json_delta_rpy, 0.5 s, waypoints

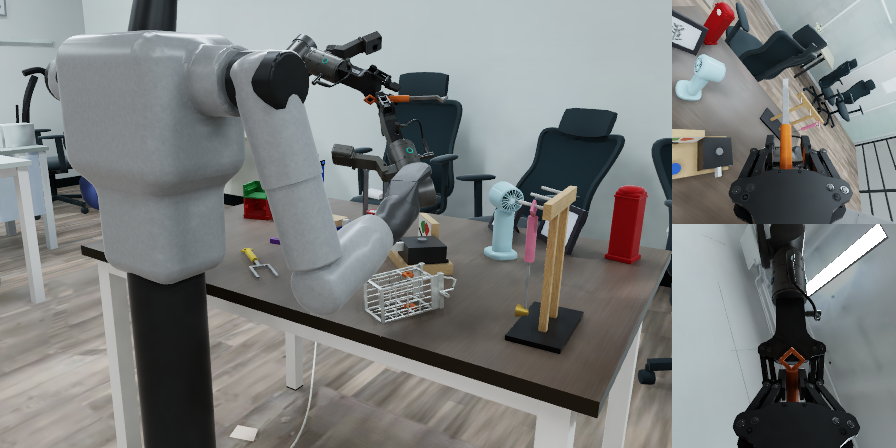R 471 -131 359, 46 59 66, -62 -32 72, 14. L 494 -154 372, 9 -94 -32, -61 -31 73, 32. Camera -606 -781 417, 79 56 -26, 58 -81 0

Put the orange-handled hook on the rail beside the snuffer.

{"right": {"position": {"x": -4.2, "y": -16.4, "z": -3.2}, "rotation": {"roll": 5.7, "pitch": 1.7, "yaw": -1.7}, "grip": 0.00}, "left": {"position": {"x": -1.2, "y": 27.4, "z": 8.7}, "rotation": {"roll": 0.3, "pitch": -0.5, "yaw": 0.3}, "grip": 0.45}}
